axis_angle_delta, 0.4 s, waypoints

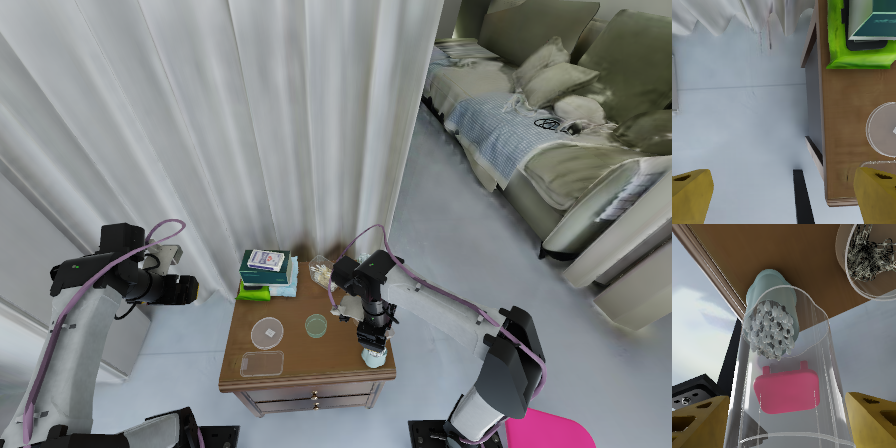R 200 -134 150, -3 -17 -99, 92 -39 4, 59. L 263 352 238, 41 0 -91, 0 -100 0, 73. Camera -89 -11 822, 70 -3 -71, -2 -100 2

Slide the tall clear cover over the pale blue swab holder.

right position: -1.3 -1.2 0.4; rotation: -0.57 0.81 0.14 4.2; gripper: 4.5
left gripper: 7.3
